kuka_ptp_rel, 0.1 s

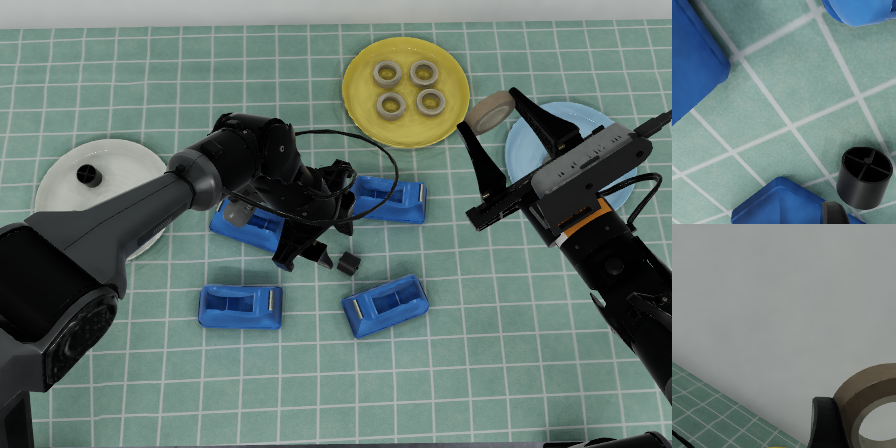R joints 10 61 -28 -35 -31 10, 314 -174 294, 88 47 -2, 45 -84 31, 50. L joints -37 114 -82 -27 55 -82, 274 -24 64, -19 -32 -93, 85 -52 0, 43. Camera -1 0 858, 35 -3 -93, -3 -100 3

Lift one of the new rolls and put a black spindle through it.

R: GRIP(44.4)
L: PTP_REL {A1 -0.67, A2 0.71, A3 1.18, A4 -0.49, A5 -2.36, A6 0.22}
L: GRIP(43.6)
